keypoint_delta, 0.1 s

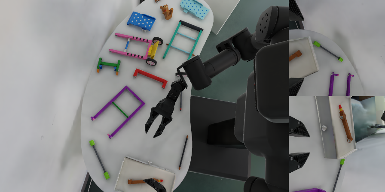R 27 877 47, -43 51 -75, -87 1 50, 34. L -38 752 -178, -65 69 30, 52 12 85, 108. Camera 963, 0 97 24, 100 0 0

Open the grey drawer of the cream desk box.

R498505481505500499511499490 L500501499501500500501500500
